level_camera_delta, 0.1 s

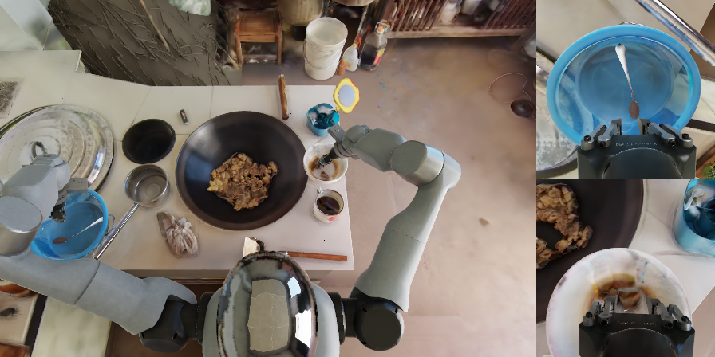R 208 1170 626, -23 94 26, 76 1 65, 45. L -722 1016 330, -40 91 -12, 28 0 -96, 25. Camera 1210, -2 91 42, 100 2 0

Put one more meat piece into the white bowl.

R502500500500500499502 L500500500500500500500
